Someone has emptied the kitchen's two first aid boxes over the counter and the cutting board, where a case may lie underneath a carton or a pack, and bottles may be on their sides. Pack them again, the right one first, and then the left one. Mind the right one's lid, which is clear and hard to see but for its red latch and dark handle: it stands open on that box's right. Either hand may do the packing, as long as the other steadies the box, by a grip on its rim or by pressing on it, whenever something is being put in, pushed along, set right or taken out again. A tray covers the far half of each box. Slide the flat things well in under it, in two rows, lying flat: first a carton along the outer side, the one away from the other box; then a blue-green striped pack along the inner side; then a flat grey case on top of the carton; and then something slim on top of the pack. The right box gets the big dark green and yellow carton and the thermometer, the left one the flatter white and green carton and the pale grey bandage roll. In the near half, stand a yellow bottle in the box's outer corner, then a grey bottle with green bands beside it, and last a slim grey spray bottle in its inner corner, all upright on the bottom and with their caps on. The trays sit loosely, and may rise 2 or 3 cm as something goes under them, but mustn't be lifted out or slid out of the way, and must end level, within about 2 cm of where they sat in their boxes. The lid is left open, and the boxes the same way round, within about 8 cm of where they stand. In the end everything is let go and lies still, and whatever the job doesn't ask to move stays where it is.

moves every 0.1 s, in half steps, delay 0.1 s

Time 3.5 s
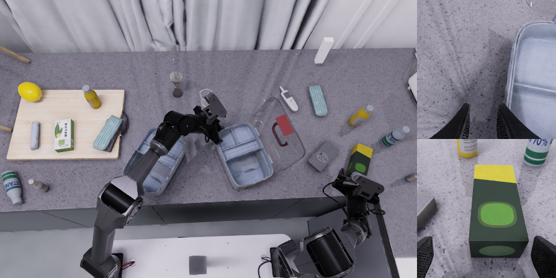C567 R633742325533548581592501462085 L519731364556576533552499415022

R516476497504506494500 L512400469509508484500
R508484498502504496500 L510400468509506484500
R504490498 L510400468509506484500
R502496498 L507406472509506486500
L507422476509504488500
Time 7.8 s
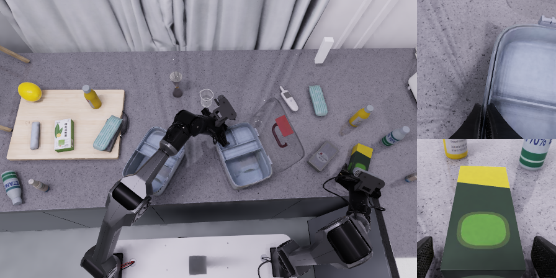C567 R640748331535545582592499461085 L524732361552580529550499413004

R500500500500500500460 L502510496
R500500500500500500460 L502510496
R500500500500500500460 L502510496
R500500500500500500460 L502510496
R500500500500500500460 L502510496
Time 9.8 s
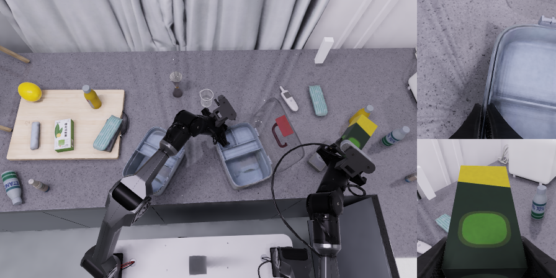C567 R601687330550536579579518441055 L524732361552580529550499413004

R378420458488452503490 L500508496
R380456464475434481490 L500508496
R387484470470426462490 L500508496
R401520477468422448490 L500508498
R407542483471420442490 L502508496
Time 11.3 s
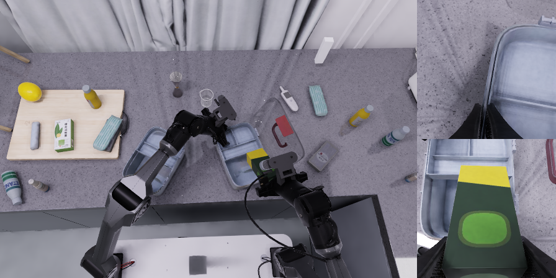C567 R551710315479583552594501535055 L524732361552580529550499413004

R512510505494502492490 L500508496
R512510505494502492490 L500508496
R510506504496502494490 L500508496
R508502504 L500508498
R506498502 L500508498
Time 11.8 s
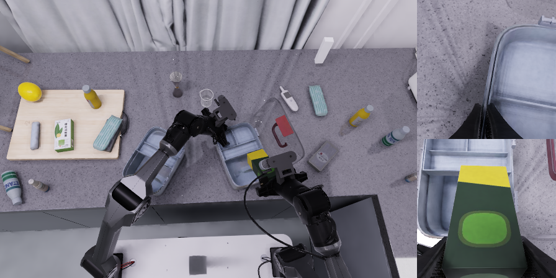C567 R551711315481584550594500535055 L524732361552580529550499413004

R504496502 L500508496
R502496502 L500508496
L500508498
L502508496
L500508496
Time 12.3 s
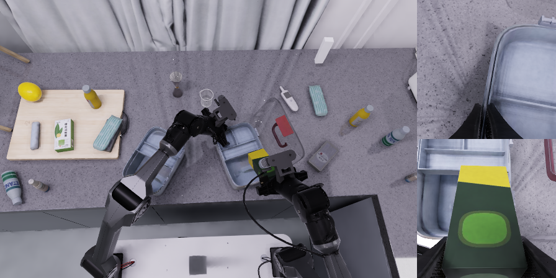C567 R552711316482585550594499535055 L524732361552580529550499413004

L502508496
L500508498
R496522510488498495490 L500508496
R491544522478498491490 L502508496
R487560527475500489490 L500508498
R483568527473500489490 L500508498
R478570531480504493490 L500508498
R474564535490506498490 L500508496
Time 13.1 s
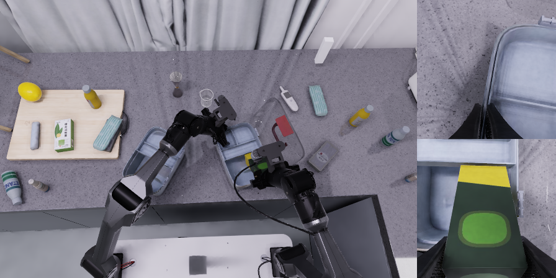C567 R550721321488593536594499535055 L524732361552580530550499413004

R468558544508508502490 L502508496
R463558550522508507490 L502506496
R468546542532506510490 L502506496
R470532539536502510490 L502506496
R472520535538500510490 L502506496
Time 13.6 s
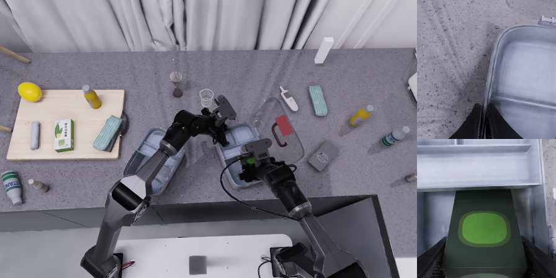C567 R543734330488589545596498529055 L524732361552580530550500413004

R472514533540500508490 L502506496
R479510527534504506490 L502506496
R485508523528506505490 L502506496
R493504520524504497490 L502506496
R499502520520502491490 L502506496
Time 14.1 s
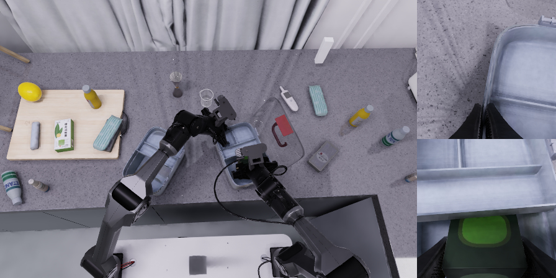C567 R540738335488579561597496525055 L524732361552580530550500413004

R501498512514498491490 L502506496
R502496504510498494490 L502506496
R502494498506496496490 L502506496
R502494496504496496490 L502506496
R502494496504496496490 L502506496
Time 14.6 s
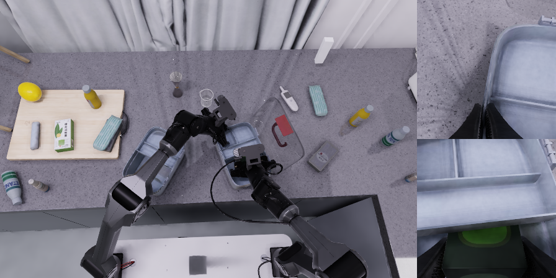C567 R540739338491575565597492523055 L524732361552580530550500413004

R502494496504496498490 L502506496
R502494496 L502506496
R502494496 L502506496
R502494498 L502506496
R502494498 L502506496
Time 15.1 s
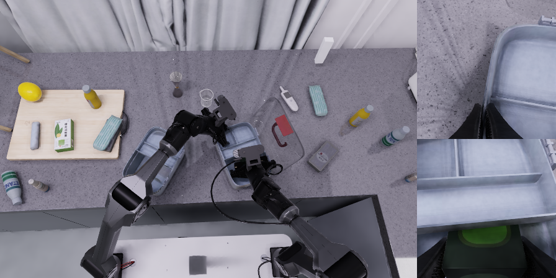C567 R540739338491575566597491524055 L524732361552580530550500413004

R502494500 L502506496
R500496500 L502506496
L502506496
L502506496
L502506496
R500500500500500498514 L502506496
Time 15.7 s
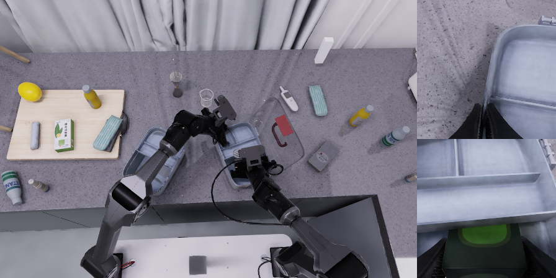C567 R540738337491574566597491524055 L524732361552580530550500413004

R500500500500500498509 L502506496
R502500500500500500507 L502506496
L502506496
L502506496
L502506496
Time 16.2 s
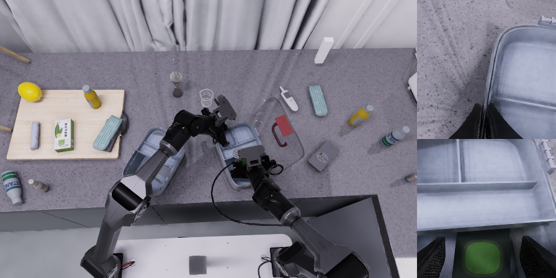C567 R540737338490574567596490525064 L524732361552580530550500413004

R500504494490512506460 L502506496
R500504490481522513460 L502506496
R499506482471530517473 L502506496
R497512474463532518492 L502506496
R496516468457530516500 L502506496
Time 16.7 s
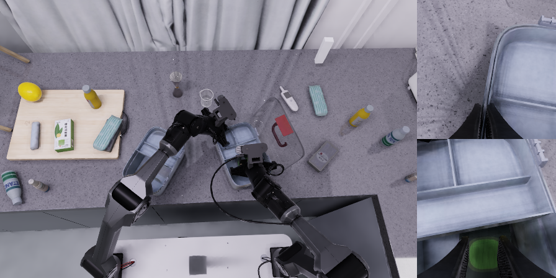C567 R540736336491578562599500514024 L524732361552580530550500413004

R496518466455528516500 L502506496
R496518462453526516500 L502506496
R494520460451524514500 L502506496
R492522458447518511500 L502506496
R490522455445512511500 L502506496
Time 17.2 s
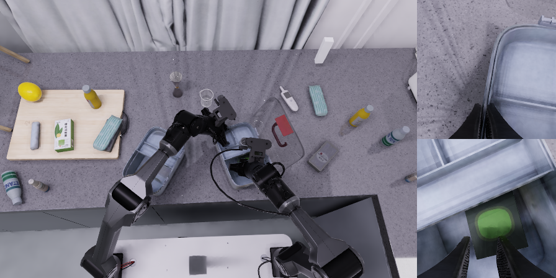C567 R538736331491591540599513493023 L524732361552580530550500413004

R490526457452502508500 L502506496
R492530462458494506500 L502506496
R493526470470492503500 L502506496
R495518478480496503500 L502506496
R497512482486498501500 L502506496
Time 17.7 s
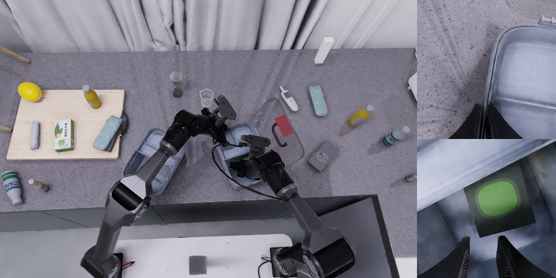C567 R537739326487597519598515489023 L524732361552580530550500413004

R497512484488500501500 L502506496
R497512484488500501500 L502506496
R497512484488500501500 L502506496
R497510486490500500500 L502506496
R498506490 L502506496
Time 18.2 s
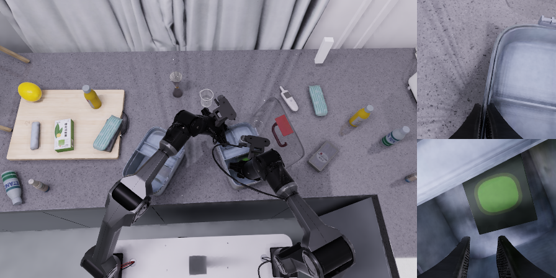C567 R537740325487598515598515489023 L524732361552580530550500413004

R500504494 L502506496
L502506496
L502506496
L502506496
R498500496496502502500 L502506496
R496500494490504502500 L502506496
R496504496486508501500 L502506496
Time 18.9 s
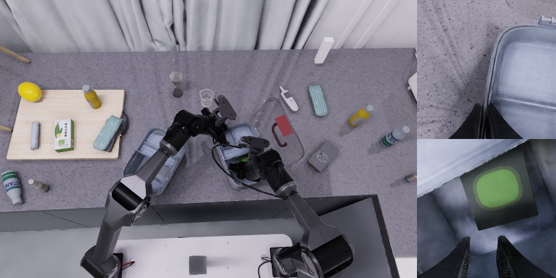C567 R537740324487598512598515488023 L524732361552580530550500413004

R496510498486510499500 L502506496
R500516500488512495500 L502506496
R502522502490510494500 L502506496
R504518502496502496500 L502506496
R506514500500494496500 L502506496
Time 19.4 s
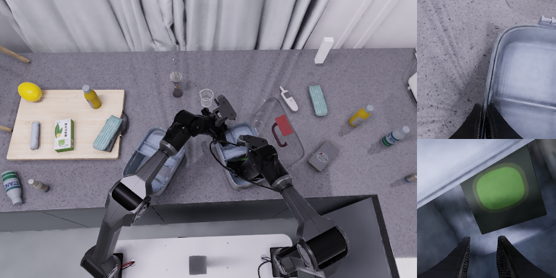C567 R536743324488599505597513482023 L524732361552580530550500413004

R510508500508484496500 L502506496
R514506503512476497500 L502506496
R518502503516472497500 L502506496
R520496501518472497500 L502506496
R524496503516476493500 L502506496
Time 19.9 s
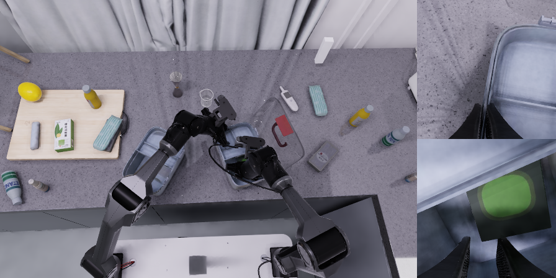C567 R536744325487599509599513494022 L524732361552580530550500413004

R526500505513480489500 L500506496
R528504507507492484500 L500506496
R528508507503502484500 L500506496
R524506507497514486500 L500506496
R520506505493524488500 L500506496
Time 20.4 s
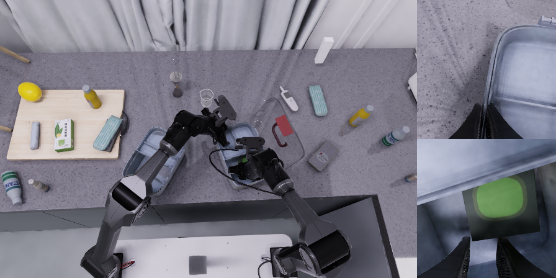C567 R539744326492599513600507503022 L524732361552580530550500413004

R518506505493528488500 L500506496
R516504505494530490500 L500506496
R514502507496526492500 L500504498
R514500509496522492500 L500506496
R511500519502510492500 L500506496
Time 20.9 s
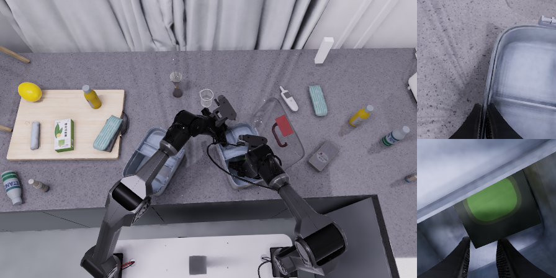C567 R540745327498600508599503485022 L524732361552580530550500413004

R507500528510502493500 L500506496
R507500526510500493500 L500506496
R505498522510500494500 L500506496
R505498520508500496500 L500506496
R505498516508500496500 L500506496
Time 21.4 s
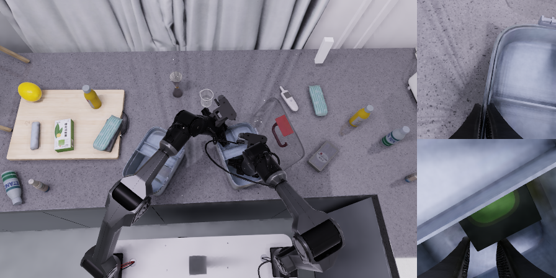C567 R541746328502600508598500482022 L524732361552580530550500413004

R505496516508500498500 L500506496
R505496516508500498500 L500506496
R505498514506498498500 L500506496
R504498508 L500506496
R504498504 L500506498
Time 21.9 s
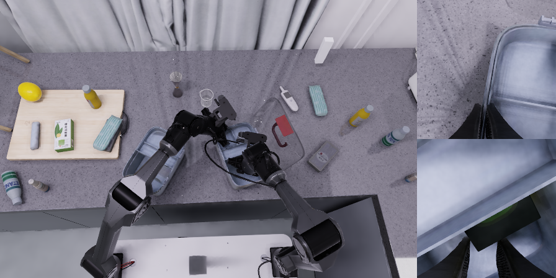C567 R541746330502599511598500482022 L524732361552580530550500413004

R502498502 L500506498
L500506496
L500506496
L500506496
R502482506510496502500 L500506496
R502464510520492503500 L500504496
R501448514528486503500 L500506496
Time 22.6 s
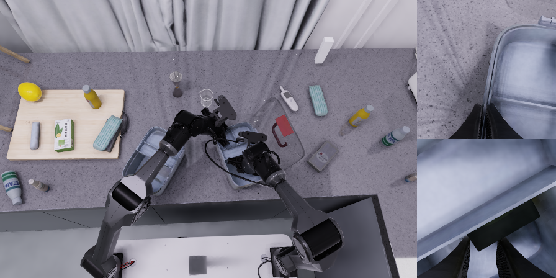C567 R541745331502599513599500483022 L524732361552580530550500413004

R499440512530482503500 L500506498
R495440512532478504500 L500506496
R495442514532476502500 L500506496
R495434518538470498500 L500506496
R495430514538464492500 L500506496
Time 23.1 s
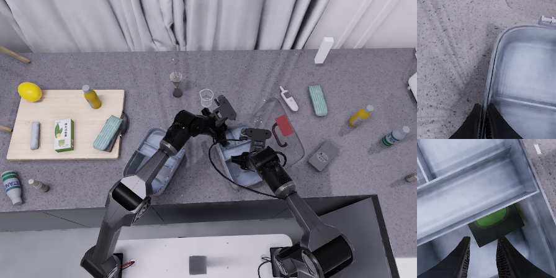C567 R542734334498594533600504495022 L524732361552580530550500413004

R495408512541456488540 L500506496
R495388512539450488540 L500504498
R503362520537450490540 L500504498
R513344529534454494523 L500504496
R530346536530462501511 L500504498
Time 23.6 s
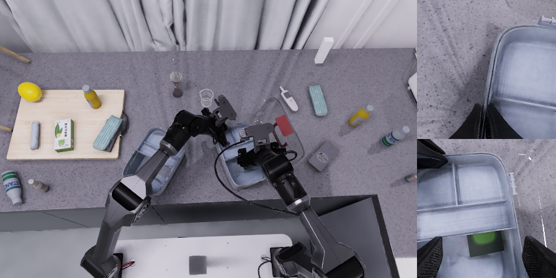C567 R543714338491584553597494524073 L524732361552580530550500413004

R540352542526466507500 L500504498
R555380555523476515500 L500504496
R563406565521482521500 L500504498
R578446582519490531500 L500504498
R582470588518492539500 L500504498
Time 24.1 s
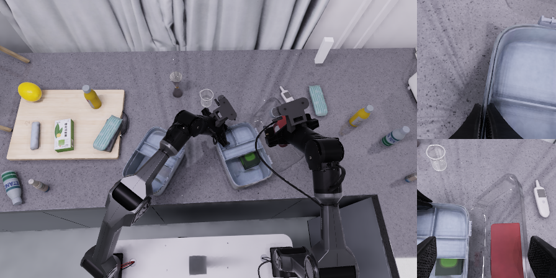C567 R557689349479574563593494537079 L524732361552580530550499413005

R590494593522494545500 L500504498
R593506595526494547500 L500504498
R594524593530496538500 L500504498
R592538591535498530500 L500504498
R586556582533500518500 L500504498
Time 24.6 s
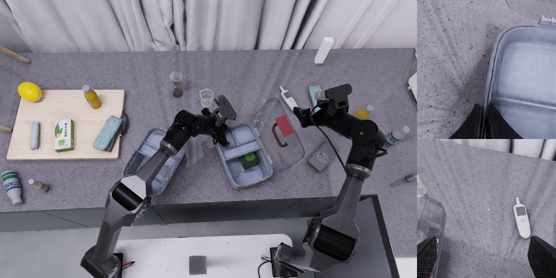C567 R582695366464563569592510539079 L524732361552580530550499413004

R582566576532504510500 L500504498
R577576568526512501500 L500504498
R575580562522518499500 L500504498
R571584554516524499500 L500504498
R570588547510530500500 L500504498
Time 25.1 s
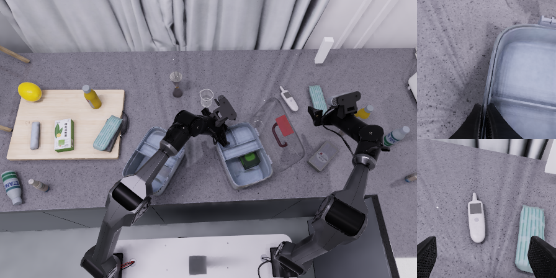C567 R602719379470557576594502535079 L524732361552580530550499413004

R560578541506532502500 L500504498
R554568535506534502500 L500504498
R537542528506528504500 L500504498
R521524523508522506500 L500504498
R499494516510514508500 L500504498
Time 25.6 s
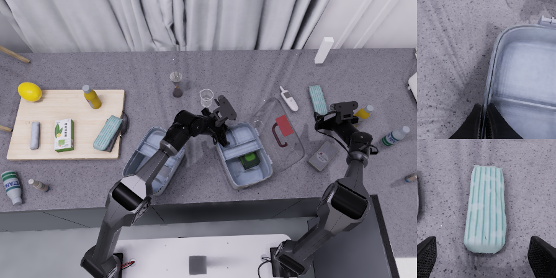C567 R617741385490561578599496515079 L524732361552580530550499413004

R487474511509508510500 L500504498
R480462509511502511500 L500504498
R478460509511502511500 L500504498
R478460509511500511500 L500504498
R478460509511502513500 L500504498
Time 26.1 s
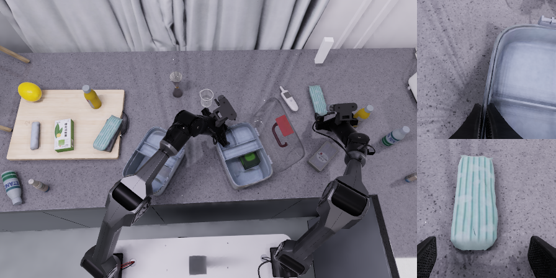C567 R619745385494562578599495511079 L524732361552580530550499413004

R480464507509500510500 L500504498
R486468503508500506500 L500504498
R488478501506500504500 L500504498
R492488500 L500504498
R494496500 L500504498
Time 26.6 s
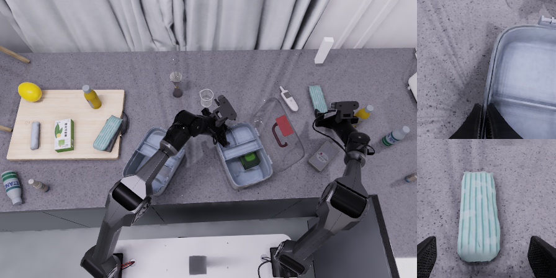C567 R617740387493558581600498509079 L524732361552580530550499413004

L500504498
L500504498
L500504498
L500504498
L500504498
R499524516500498500500 L500504498
R497548530500496500500 L500504498
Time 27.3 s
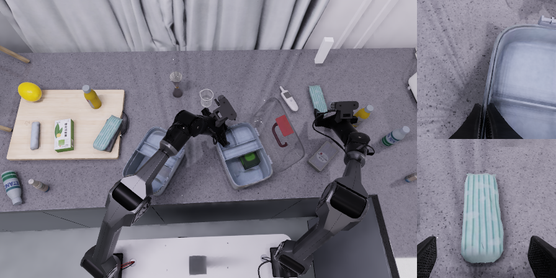C567 R617740387492557581600499510079 L524732361552580530550499413004

R496562540500494498500 L500504498
R500568542 L500504498
R505544530 L500504498
R507520518 L500504498
R507504510 L500504498
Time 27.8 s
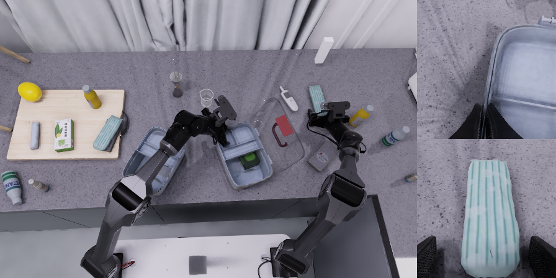C567 R615750392489558581599500513079 L524732361552580530550499413004

R508500508 L500504498
R506502506 L500504498
R504502504 L500504498
R502502502 L500504498
L500504498
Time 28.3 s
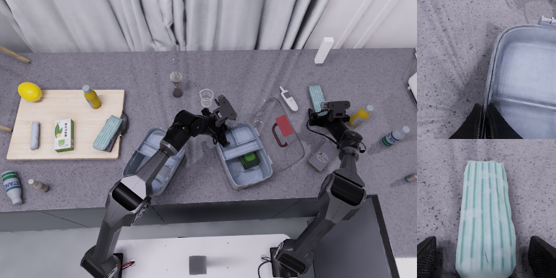C567 R616750393490558581599499512079 L524732361552580530550499413004

L500504498
L500504498
R500500500500500500460 L500504498
R500500500500500500460 L500504498
R500500500500500500460 L500504498
R500500500500500500460 L500504498
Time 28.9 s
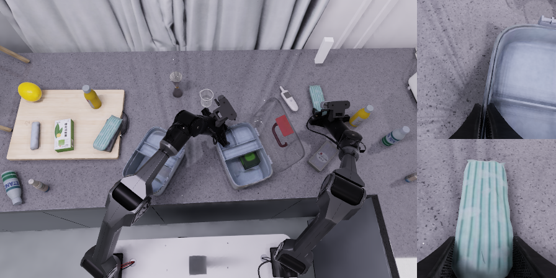C567 R616750393491558581599499512043 L524732361552580530550499413004

R500500500500500500461 L500504498
R500500500500500500461 L500504498
R500500500500500500461 L500504498
R498482500 L500504498
R496462500500498502490 L500504498
R468428504505488512490 L500504498
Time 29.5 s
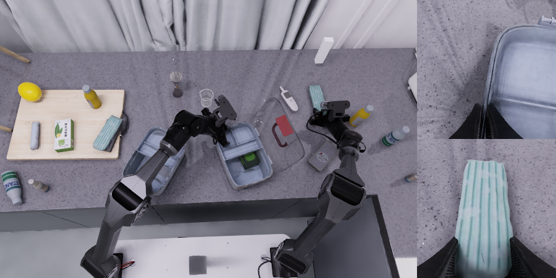C567 R616750393491558581599499512039 L524732361552580530550499413004

R440396507511478521490 L500504498
R408368505515466529490 L500504498
R390358503514462535490 L500504498
R376358496510460537490 L500504498
R370360492506460536490 L500504498
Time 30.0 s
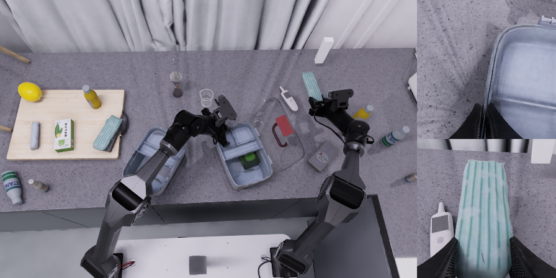C567 R603731396468549581595513529039 L524732361552580530550499413004

R369364484502462534490 L500504498
R369366478500464532490 L500504498
R369370470497470530490 L500504498
R368374463493474528490 L500504498
R368384453487482521490 L500504498
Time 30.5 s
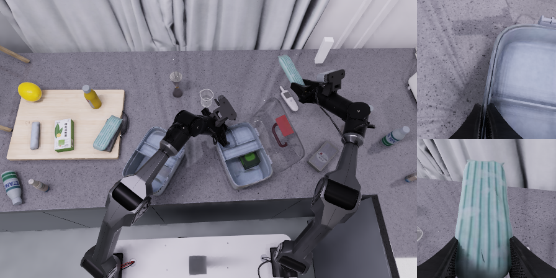C567 R577706393440540570580531551039 L524732361552580530550499413004

R369390445483488515490 L500504498
R379412432476502505490 L500504498
R392430423472512497490 L500504498
R418466410465526488490 L500504498
R439496401457534484490 L500504498
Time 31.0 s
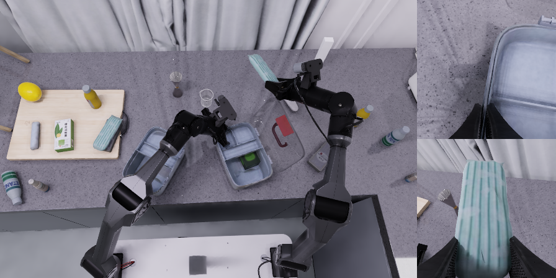C567 R551688379435549559576541550039 L524732361552580530550499413004

R469532396457544476490 L500504498
R491556397462548468490 L500504498
R509570392472544461490 L500504498
R519578389480538455490 L500504498
R522578383490526455490 L500504498
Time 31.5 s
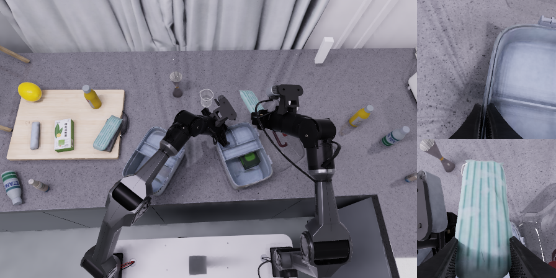C567 R543693352462576553593531521039 L524732361552580530550499413004

R520578381498516458490 L500504498
R514578381504502464490 L500504498
R510576384509492470490 L500504498
R505570400511480477490 L500504498
R500562414513472481490 L500504498
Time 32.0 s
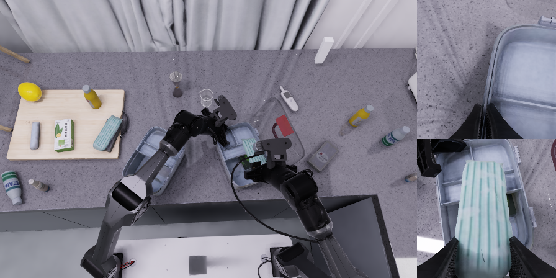C567 R543707319480585549597512519039 L524732361552580530550499413004

R497550444511470483490 L500504498
R498542466509474484490 L500504498
R500530496507486484490 L500504498
R501522516507494484490 L500504498
R503518528505500484490 L500504498
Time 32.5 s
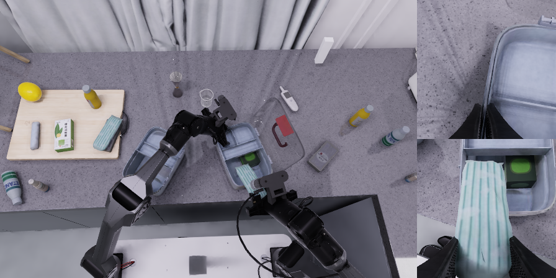C567 R542712302472583548592509538039 L524732361552580530550499413004

R504520532505502486490 L500504498
R504520532503504486490 L500504498
R504520532503504486490 L500504498
R503512528505502488490 L500504498
R499510524504502492490 L500504498
